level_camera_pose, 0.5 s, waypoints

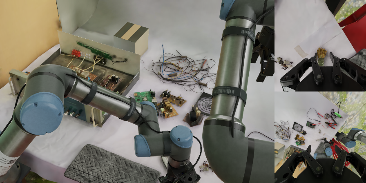R 370 794 956, -18 98 -1, 4 0 -100, 87. L 145 1295 867, 0 100 0, -91 0 -40, 50. Camera 1307, 0 68 74, 100 0 0
R593698489482598499504500400087 L536824467500600500409500460050

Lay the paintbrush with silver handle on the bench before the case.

L534823472500600500409500459050
